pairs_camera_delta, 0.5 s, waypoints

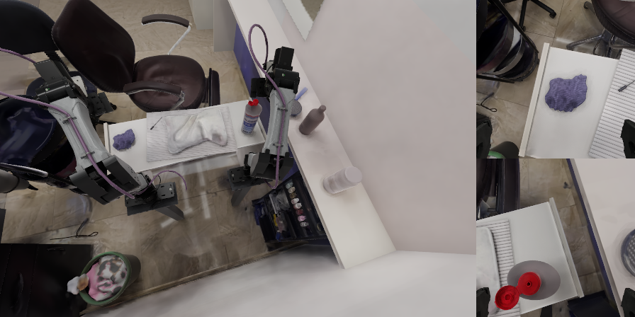R 114 -274 763, -7 -24 97, 100 2 8, 90. L -527 -172 680, -41 -7 91, 85 -40 34, 90. Camera 899, 12 -39 -91

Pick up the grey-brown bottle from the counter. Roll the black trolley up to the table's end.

R: position x=+98 y=+39 z=-16 rotation rx=+18.8 ry=+16.9 rz=+27.3 | L: position x=-128 y=+24 z=+19 rotation rx=+12.0 ry=-22.3 rz=-26.3
